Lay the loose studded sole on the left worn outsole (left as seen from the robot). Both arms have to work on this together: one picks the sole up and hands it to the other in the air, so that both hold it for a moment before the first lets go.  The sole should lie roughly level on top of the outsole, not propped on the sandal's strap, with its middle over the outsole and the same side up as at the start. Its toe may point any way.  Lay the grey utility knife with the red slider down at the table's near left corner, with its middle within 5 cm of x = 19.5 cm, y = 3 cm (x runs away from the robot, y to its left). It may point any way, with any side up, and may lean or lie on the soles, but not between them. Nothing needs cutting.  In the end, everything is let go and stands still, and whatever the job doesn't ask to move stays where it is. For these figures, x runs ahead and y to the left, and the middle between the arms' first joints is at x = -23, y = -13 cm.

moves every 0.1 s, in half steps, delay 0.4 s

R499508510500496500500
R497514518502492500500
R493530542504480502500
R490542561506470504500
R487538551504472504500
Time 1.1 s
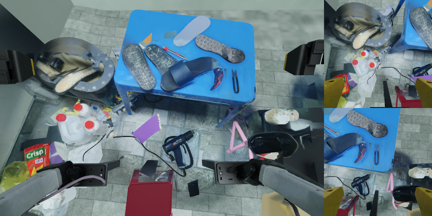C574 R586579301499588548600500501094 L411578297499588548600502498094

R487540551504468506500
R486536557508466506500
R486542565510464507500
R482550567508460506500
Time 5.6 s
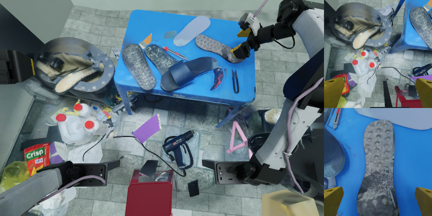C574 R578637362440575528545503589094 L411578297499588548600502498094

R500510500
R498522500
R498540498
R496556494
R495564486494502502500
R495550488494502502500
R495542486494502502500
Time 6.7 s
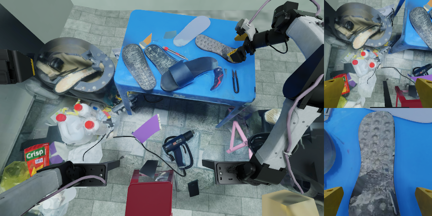C574 R579644363441575530545500589094 L411578297499588548600502498094

R497532488494502502500
R497532488492502501500
R497532490494502502500
R497530490494502500500
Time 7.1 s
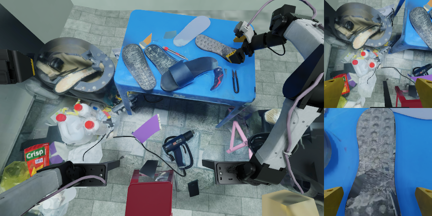C574 R579647363441575530545499589094 L411578297499588548600502498094

R497526488494502502500
R497522488494502502500
R497520490494502502500
R497520490494502502500
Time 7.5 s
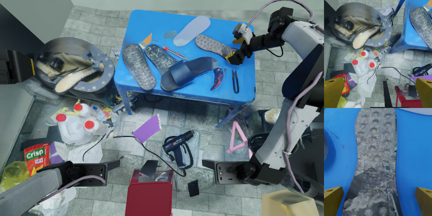C574 R579649363441575530545500589094 L411578297499588548600502498094

R497520490494502500500
R497516490
R498510494
R500504498
hold
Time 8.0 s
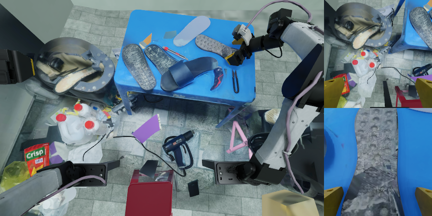C574 R578650362441575530545501589094 L411578297499588548600502498094

hold
R500500500498502500460
R500502498498500500460
R500500498500500500460
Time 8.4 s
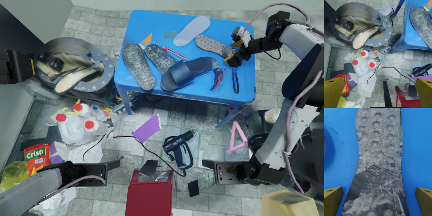C574 R578651361440575529546502589094 L411578297499588548600502498094

R500500500500500498460
R500500498500500500460
R500492502 L508506504502504500500
R500484506 L515510509502508500500
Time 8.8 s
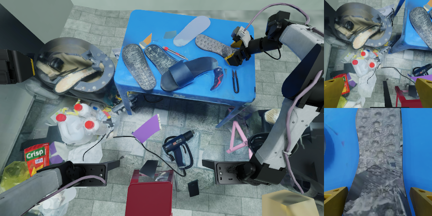C574 R578651361440575529546502589080 L411578297499588548600502498094

R501456510 L537522520506520502500
R501428518 L556526532512530503500
R499408522508498499490 L568534532512538503500
R492396526514494501490 L572534531512540503500
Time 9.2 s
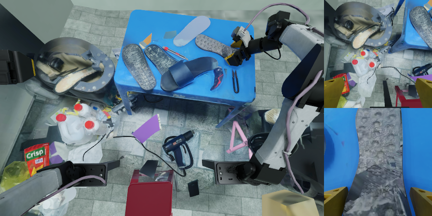C574 R578651361440575529546502589080 L411579298499588547600502498094

R489404521514494501490 L565524524512536501500
R475402516520486501490 L567524524512536501500
R464402506522480501490 L568524526514538501500
R460404503522476503490 L565524522512536501500
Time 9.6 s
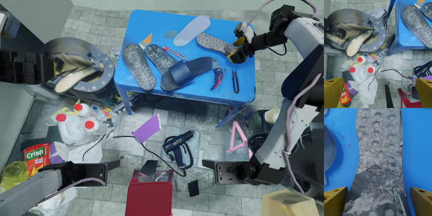C574 R579645360442578525547507588080 L419585304505586550598504483094

R448398501530470502490 L567526522512536501500
R440396498536464502490 L570530529512538501500
R438404492534464504490 L566530526510536501500
R429396489536460506490 L566538526506538500500
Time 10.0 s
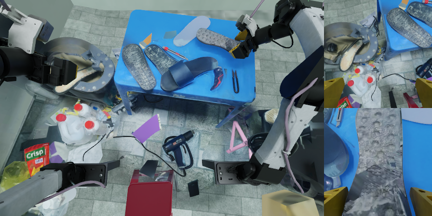C574 R575636359441578520542509590080 L430592309514584553593507464094

R421390489542458507490 L570542531508540501500
R426390493542460507490 L566538526506538500500
R417398487542460509490 L569540524506540500500
R413412482540458509490 L572538529508542501500
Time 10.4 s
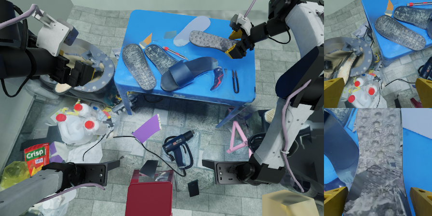C574 R569634357439578515530506595080 L439597314521580555586511451094

R419422483536462508490 L568536526508540501500
R417428483533462510490 L571540525508540503500
R417434481533462510490 L572540527510542501500
R427434481531466510490 L569536524508540501500
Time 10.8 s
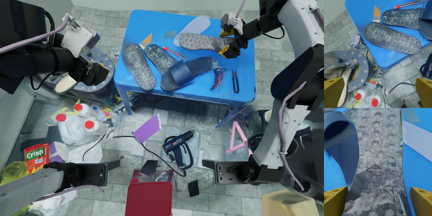C574 R556629354436577509510496599080 L449604320531578554575515435094

R425432481531466510490 L571540521506540500500
R423430481531464512490 L577536525508542501500
R435430486529470512490 L569524522510538499500
R447430489527474512490 L571512525512536499500
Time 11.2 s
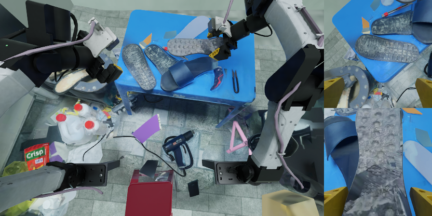C574 R545629350435576503493490599080 L459611326540577551561519423094

R462432494525480512490 L570494531514532497500
R470432498523484512490 L570486533516532495500
R476432498521488513490 L552480527514524495500
R480432501519492513490 L545478523512520495500
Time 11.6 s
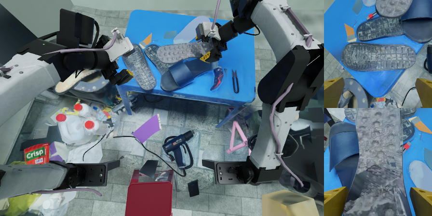C574 R536629348435576498480485597080 L467619328545578544548520415094

R484432501517492513490 L545476523512518493500
R484432501517494513490 L547476523512518493500
R484432503517494513490 L545478521510516493500
R484432503517494513490 L541478521510514495500
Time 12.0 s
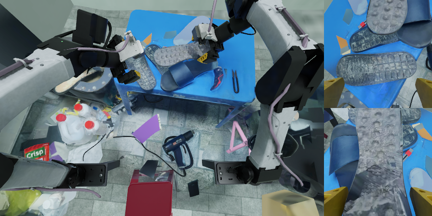C574 R533629347435576497475483595080 L474623330550577540537523410094

R486436503517494511490 L537474518510514493500
R490448503513496509490 L535474518510512493500
R494468502508498504490 L535476520510512493500
R498492500 L537476520508512493500
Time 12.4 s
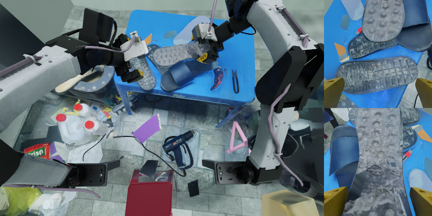C574 R533627347433575498475480595080 L478624332552577538532524408094

R500508500 L531476516508512493500
R502510500 L525474514508510493500
R502510500 L523472512508508493500
R502510500 L521472513508506495500
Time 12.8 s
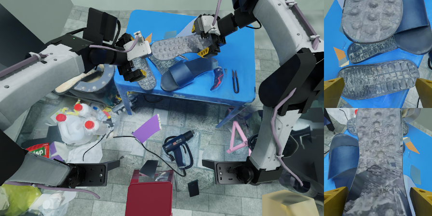C574 R531619348430572502474472592080 L480624333553576537529525408094

R502510502 L521474513506506494500
R502510500 L517478509506506494500
R502508500 L510490505502504496500
R502510500 L504498500
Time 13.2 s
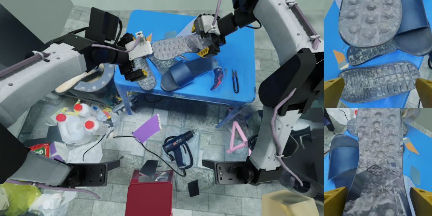C574 R531619348430572502474472592080 L481624333554576537527526407094

R502508500
R502508500
R500508500
R500508500
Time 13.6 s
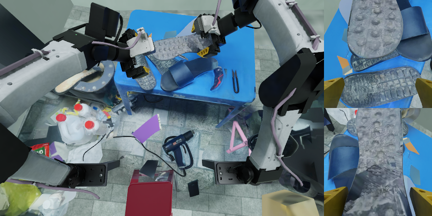C574 R531619348430572502474472592080 L483621334556573538526528407094

R500506500
R500506500
R500506500
R500506502
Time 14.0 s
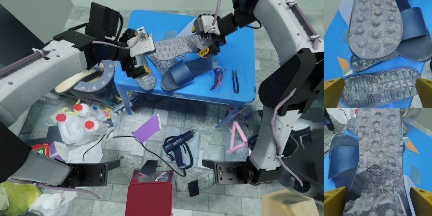C574 R531619348431572502474473592080 L483621335557573538526528407094

R500506500
R500506500
R500504500
R500506500
R500504500
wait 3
L510500505
L522500507
L541500513502500500500
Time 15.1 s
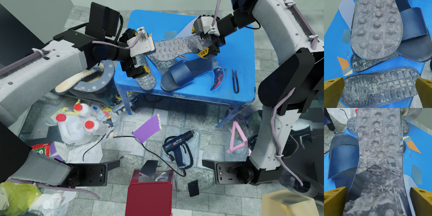C574 R531620348431572501474473593080 L484621335557573537526528407094

L553504515
L561504522502496500500
L558502526504494500500
L544500527504492500500
L533500524504490500500
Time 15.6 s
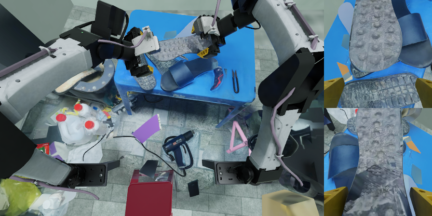C574 R531620348431572501474473593080 L489621336558573537523528407094

L525498524504490500500
L523500521502492502500
L519500517502492502500
L515502515502492502500
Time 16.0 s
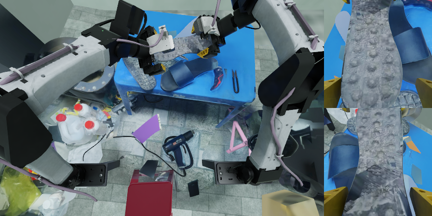C574 R531620348431572501474473593080 L499621338559572536521529407094

L505504510500494502500
L503506510500494502500
L505504510500494502500
L509504511500494502500
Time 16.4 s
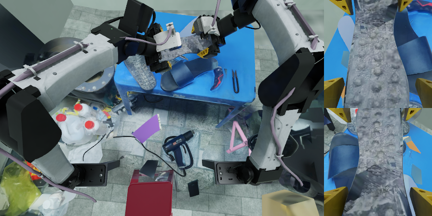C574 R531620348431572501474473593080 L505621340559571538522531408094

L509504509500494502500
L502506506498494502500
L496508506498494502500
L492506505498492502500
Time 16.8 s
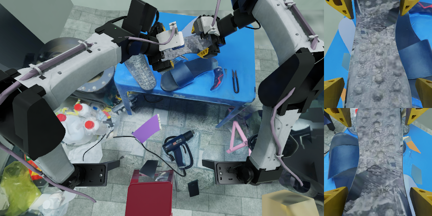C574 R531620348431572501474473593080 L507621341559571539522532408094

L492506505498494502500
L492506505498494502500
L494506506500494502500
L494504506500494502500
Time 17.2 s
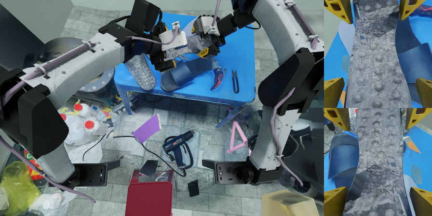C574 R531620348431572501474473593080 L508621342559571539522532408094

L494504504
L496504502
L498504502
hold
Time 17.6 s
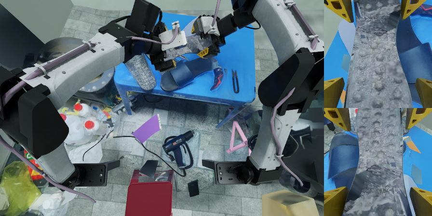C574 R531620348431572501474473593080 L508621342558571540524532408094

hold
hold
hold
hold
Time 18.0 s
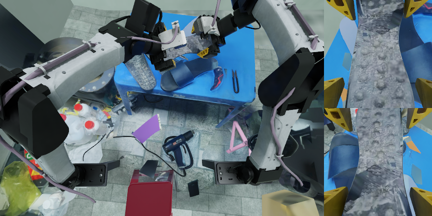C574 R531620348431572501474473593080 L508621342557571541525532409094

L500502500500500500460
L500502498500500500460
L500502498500500500460
L498502500500500500460
L498502500500500500460
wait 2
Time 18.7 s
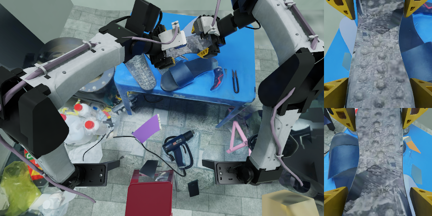C574 R531620348431572501474473593080 L508621342557571541525532409077

hold
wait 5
R500500500500500500515
R500498500500500500515
R500500500500500500513
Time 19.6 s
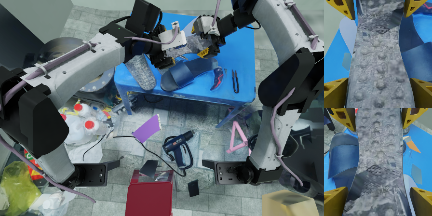C574 R531620348431572501474473593080 L508621342557571541525532409077

L502496500
L502496500
L502494500
R502488500500504498500 L502496500
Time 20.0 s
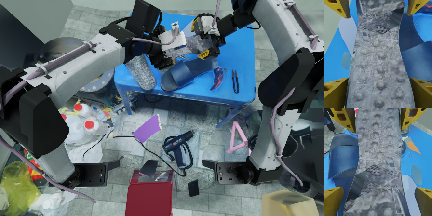C574 R531620348431572501474473593093 L507622342557572540525532409077

R502474500500508498500 L502496500
R506456500498516498500 L502496500
R510438503498522496500 L500496500
R514442505494524494500 L496496500500496498490
R515452511492526494500 L494498498498490498490
R517462519493526492500 L486502495496476496490
R521468519491528491500 L478502493496464494490
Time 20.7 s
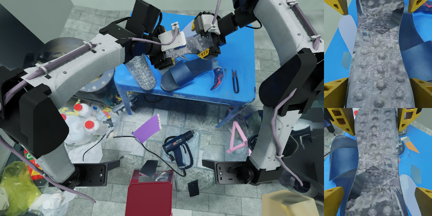C574 R531616347431572503478475594093 L507622342557572540525532409077

R519476523491528491500 L473494488495454492490
R518492525487528491500 L471474488499448488490
R512508527485530491500 L468454492503444484490
R506528530483532491500 L466450494503442484490
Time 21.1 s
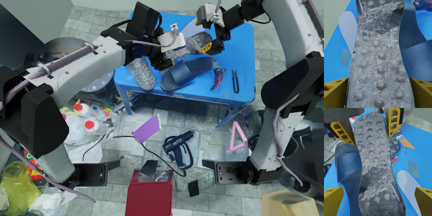C574 R533610347433574506487480597093 L506626342554572542530530410077

R498544528481532489500 L464456494501442484490
R490548529481532489500 L464464496501442486490
R485550523479530489500 L462468496503440486490
R487556521477530490500 L462466496503440486490
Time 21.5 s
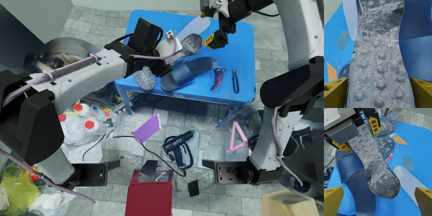C574 R534604348435576511498484599093 L502630340545574551550526418077

R488556525479532491500 L462464496505438486490
R488554527481534489500 L460462495505438484490
R488558525479534489500 L456466493505436486490
R487566523477532488500 L454472491503436486490
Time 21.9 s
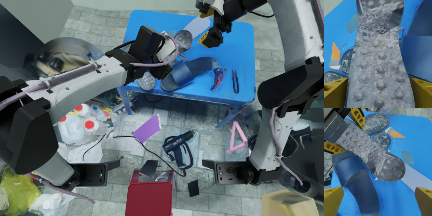C574 R531606350440579514512492599093 L498632338531574560573522435077

R488578525479530489460 L454478493505438486490
R490580529485528491460 L456482495507440486490
R492586526487526491460 L456492495505438488490
R493596516483522491478 L456502491503438490490
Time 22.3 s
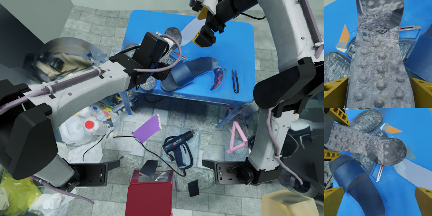C574 R529610352445582516526499597093 L493633337516575565588519457077

R493590512485520491489 L458508495505436488490
R491588513487520491500 L464512502507436488490
R491594511487520489500 L466514504507438490490
R491598511485518489500 L469508508509440491490
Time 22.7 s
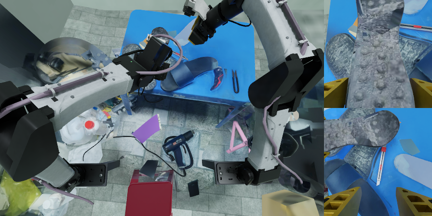C574 R527618355448584517535503594039 L489634335503575566597515479077

R495590510485516491500 L473500510511440489490
R499584508487514491500 L473498510513438489490
R502564506490510493500 L477504511513442489490
R502550506492506494500 L483506511515450491490
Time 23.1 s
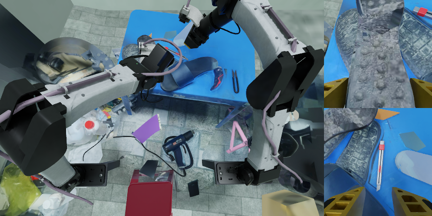C574 R524628357452586518543505590033 L482641332484579560599513509077

R502542506494504494500 L489500513514462493490
R502542506496504494500 L495496514514474497490
R502538506496504494500 L499492514514484499490
R502536504496504494500 L501492514512488503490
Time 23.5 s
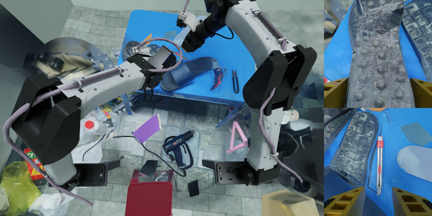C574 R524633357453587517547508588033 L479645331473580554594510531077

R502534502496502494500 L501498512510490503490
R502524502 L501496512510492505490
R502514500 L499500510508494504490
L501504510508494504490
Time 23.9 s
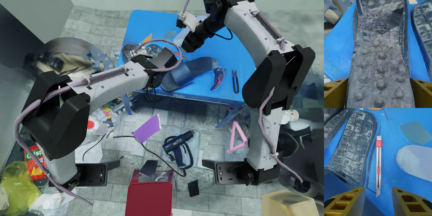C574 R524635358454587517548508587033 L478647331470580552590506543077

L499502510506496504490
L499500510506496502490
L499498508504496502490
L499500508
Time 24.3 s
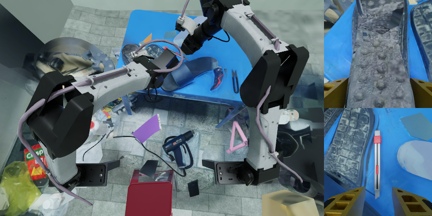C574 R524638358456589516549508587033 L479648331469579553590506544077

L499498508
R498496500 L499498508
R500496500 L500498506
R500496500 L498496504
R500496500 L496496502
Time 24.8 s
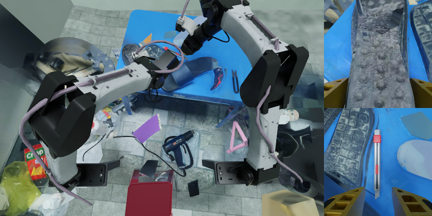C574 R524639358457589516549508587033 L479649331468578553589506545077

R500496500 L496496502
R500496502 L498496502
R500496500 L498496502
R500496502 L498496502
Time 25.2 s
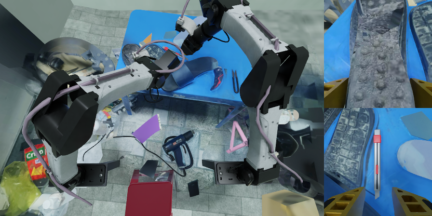C574 R524639358457589516549508587033 L479649332467578554589506545077

R500496500 L498496502
R500496502 L500496502
R500496502
R500496502
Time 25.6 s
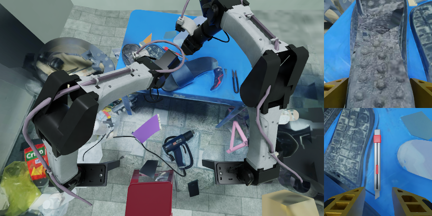C574 R524639358457589516549508587033 L479649332467578553589507546077

R498496502
R500496502
R500496502
R498496502
R498496502
R500496502
R500496502
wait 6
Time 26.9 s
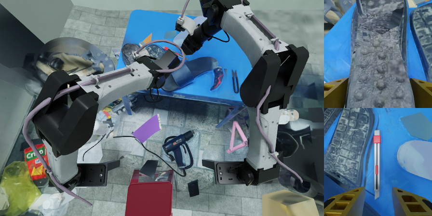C574 R524638358457589516549508587033 L479649332466577554589507546077

L500500500500500500517
L500500500500500500517
L500500500500500500515
L500504496
L500504496
L500504496
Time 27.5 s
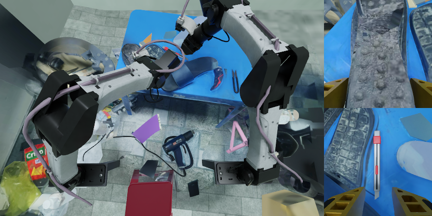C574 R524638358456588516549508587033 L479648332466577554589507546085

R496510498 L502494500
R492522497 L504484502
R486544493498502500500 L506460506
R481570485 L509438511
R485576479492504499500 L496424504502504496500
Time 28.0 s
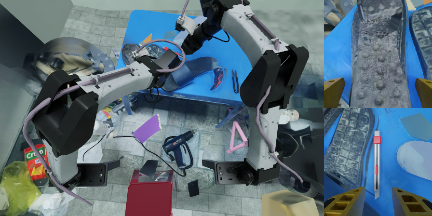C574 R524638358456588516549508587033 L479648333466577554589507546093

R493570482492504499500 L482412497502506494500
R501550484492504497500 L480428493502506494500
R505538488494504498500 L461432487503508492500
R505536490494502498500 L441448476498510496500
